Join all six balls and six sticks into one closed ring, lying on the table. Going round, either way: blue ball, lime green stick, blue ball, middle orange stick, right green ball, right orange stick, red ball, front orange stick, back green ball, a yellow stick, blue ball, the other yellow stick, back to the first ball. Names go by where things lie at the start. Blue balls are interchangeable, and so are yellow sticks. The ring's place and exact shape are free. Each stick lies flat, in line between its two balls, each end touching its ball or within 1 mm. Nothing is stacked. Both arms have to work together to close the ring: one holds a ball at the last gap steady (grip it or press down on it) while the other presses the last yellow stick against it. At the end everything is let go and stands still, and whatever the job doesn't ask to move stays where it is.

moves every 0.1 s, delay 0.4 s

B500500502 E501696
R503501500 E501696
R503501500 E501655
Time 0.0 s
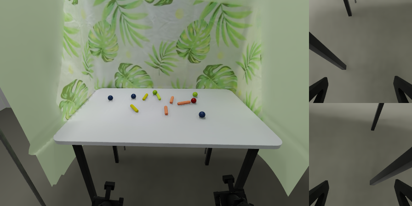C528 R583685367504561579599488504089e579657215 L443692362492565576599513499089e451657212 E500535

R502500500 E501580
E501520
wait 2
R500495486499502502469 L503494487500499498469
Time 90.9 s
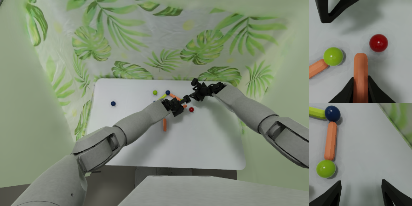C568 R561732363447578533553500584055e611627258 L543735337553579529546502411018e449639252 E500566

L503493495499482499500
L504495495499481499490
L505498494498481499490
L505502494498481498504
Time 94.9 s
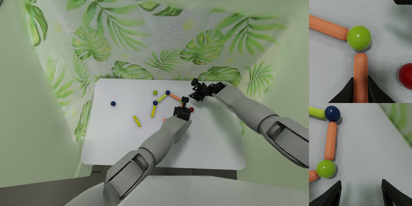C568 R561732363447578533553500584055e611627258 L547744338515580559597499477018e478645235 E500566

L499499500500500500504
hold
L502498500500500500490
L501498500
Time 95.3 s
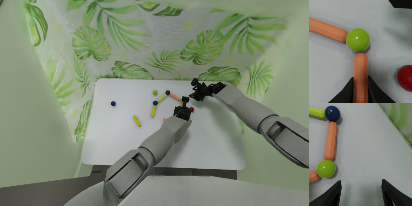C568 R561732363447578533553500584055e611627258 L545744339514579559597499478018e477645235 E500566

L501498500500500500504
hold
L501498500500500500490
L501498500
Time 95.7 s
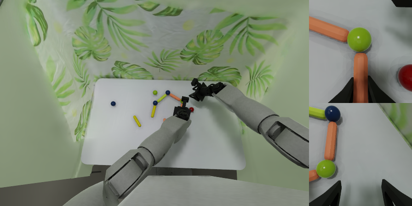C568 R561732363447578533553500584055e611627258 L545744339514579559597499477018e477645235 E500566

L500498500500500500504
R503499485500498500500 L500498500500500500524
R507500471500497500500 L500499500500500500524
R510503465499497499500 L500499499500500500516
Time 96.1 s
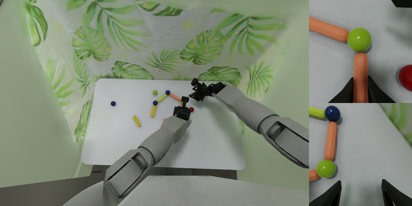C568 R561732363447578533553500584055e612627257 L545744339514579559597499478018e477645235 E500566

R512505468499491498500 L498486497
R509501475499484498500 L496473493
R507495482500482499500 L487470487
R510493489502484499500 L475478480
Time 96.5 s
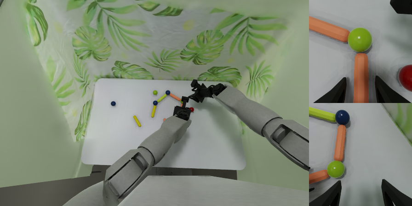C568 R559730358445577532550500586055e615627255 L545744339514579559597499478040e476645235 E500566

R507495494501490499500 L476491484e470503484
R507498490500490499500 L471500482e471502485
R504499485500488499500 L470499481
R504499485500488499500 L473496482
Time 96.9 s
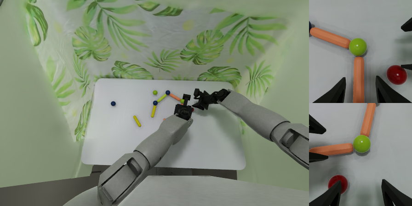C568 R563732346441579518530500596055e621625252 L543731337515578560597499477041e469647230 E500566

R505498487500488499500 L468502477
R506497488501487499500 L466502476
R505497490501489499500 L471500479
R501501494500495500500 L469501479
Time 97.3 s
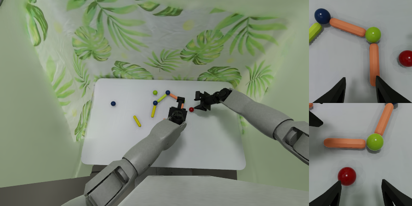C568 R565733340440579508514501599055e623623254 L533730331515578560597499477041e457648223 E500566

R496504497 L469500478
R493505498 L471499480
R493504498 L469501478
R495503499 L469500478
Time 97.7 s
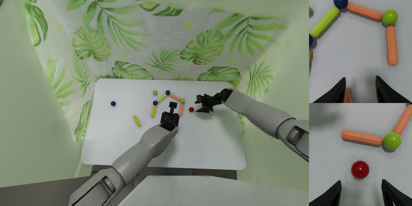C568 R566732336440580500501500600055e624622254 L522731323514579560597499478041e447648215 E500566

R498502499 L472499480
L474501482
L479500484
L483498487
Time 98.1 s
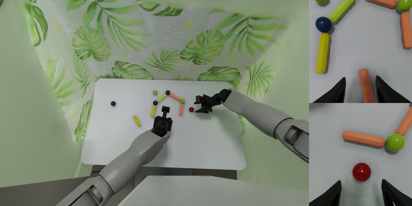C568 R564734336439579500500501600055e623623255 L512730316514579560597500478041e437647209 E500566

L486499489
L488499491
L490499492
L494499494
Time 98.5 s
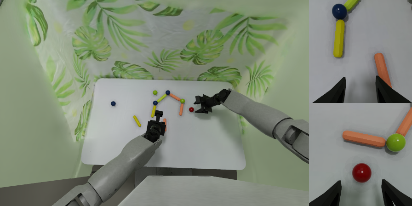C568 R565734336439579500500501600055e622623255 L503730311514579560597500478041e430645204 E500566

L498502497
L502503501
L504504503
L503504503
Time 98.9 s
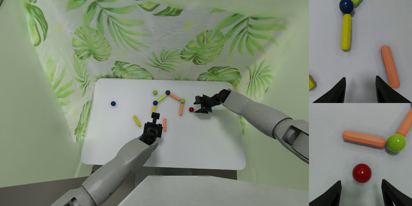C568 R564734336439579500500500600055e622623255 L500730309513579560597500478041e427643202 E500566

R500498501 L504501504
L503499502
R500498501
R500498500 L502499500
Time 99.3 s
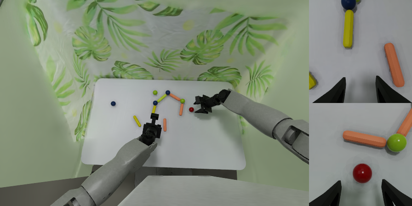C568 R564735336439580500500500600055e622623255 L499732309513580559598500478041e427643202 E500566

R499498500
hold
hold
hold
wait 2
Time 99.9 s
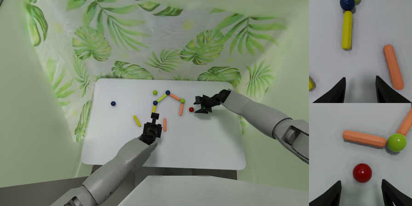C568 R564735336439580500500500600055e622623255 L499732309513579559598500478041e427644202 E500566

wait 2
R496505501
R492510503
R487512502
R487508501
R491505502
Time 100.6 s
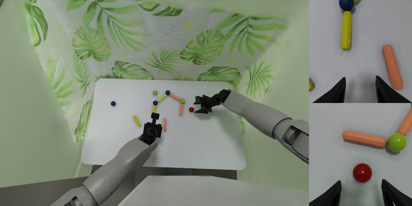C568 R564735336439580500500500600055e621624255 L500732309514579559598500478041e427644202 E500566

R496505502
R498506501
R498506501
R497504501
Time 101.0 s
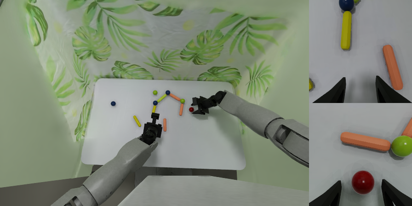C568 R560740336439579499500501600055e616626256 L500732309514579559598500478041e428644202 E500566

R495503501
R496503501
R497502501501500500471
R498500501501500500471
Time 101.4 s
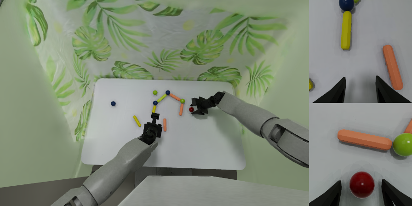C568 R560743336440580500501501600055e613627257 L500732309514579559598500478041e428644202 E500566

R499499500500500500483
R500498499500499500493
R499498500500499500493
R500499500500500500493
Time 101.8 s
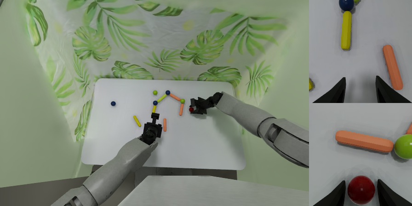C568 R560744336440580500501500600034e611627258 L500732309514579559598500478041e428644202 E500566

hold
R499498500
hold
hold
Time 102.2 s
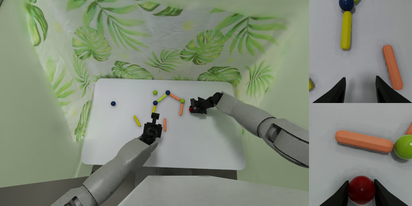C568 R559744336440580500500500600034e613627257 L500732309514579559598500478041e428644202 E500566

R503485500
R507471499
R495466507
R484469518
R473482510500504500490
R464490497501507502490
R474498488500513502490
R489505481498516501490
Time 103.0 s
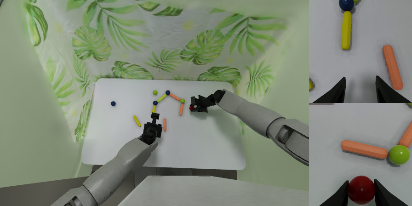C568 R560735338442581500502501600034e618625256 L500732309514579559597500478041e428644202 E500566

R497505482498518500490
R501502488499519499490
R499501489499519500490
R494499489500519501490
